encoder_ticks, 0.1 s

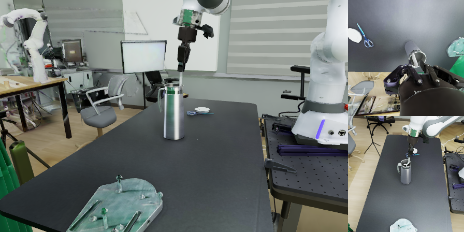R joints 4 -6 1 -130 8 135 -9, 543 58 297, 14 11 -98, -11 99 10, 37. Camera 260 917 391, 33 -89 -32, -94 -35 0
2088,1985,2055,565,2144,3582,1947,37

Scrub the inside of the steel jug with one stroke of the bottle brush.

2089,1991,2055,557,2147,3597,1945,38
